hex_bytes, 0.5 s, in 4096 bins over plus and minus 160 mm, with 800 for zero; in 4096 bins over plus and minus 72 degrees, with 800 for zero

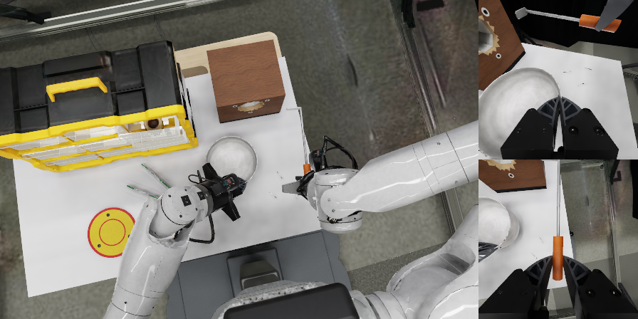R 167 908 122, -2 97 26, 100 0 8, 17. L 8 970 132, 57 75 34, 51 0 -86, 4. Camera 1025, 0 98 20, 100 0 0

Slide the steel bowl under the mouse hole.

800800800800800800FFFA3A73798777B804885FFF
